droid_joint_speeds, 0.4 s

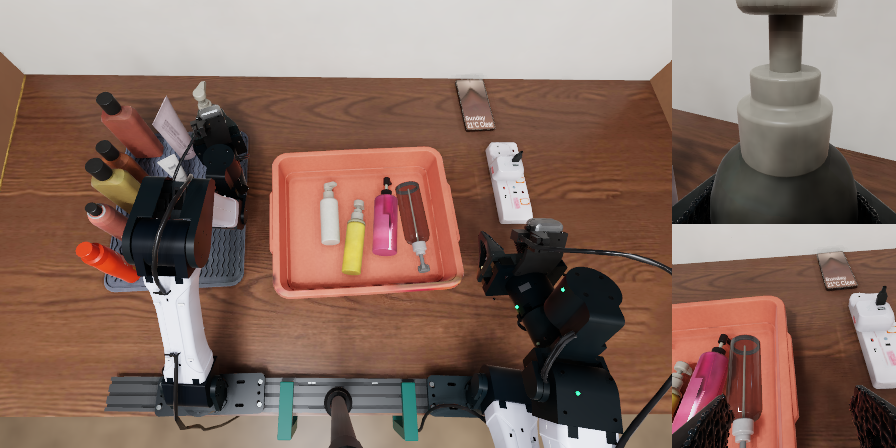R joints -7 26 29 -27 -12 0, 247 -245 243, 90 8 -42, 6 -100 -6, 58. L joints -4 134 61 73 -23 -1, 563 299 116, 93 36 0, 36 -93 1, 52. Camera 53 30 802, 36 -1 -93, 1 -100 2

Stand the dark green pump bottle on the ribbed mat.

[0.00, 0.00, 0.00, 0.00, 0.00, 0.00, 0.37, 0.00, 0.00, 0.00, 0.00, 0.01, 0.01, 0.88]
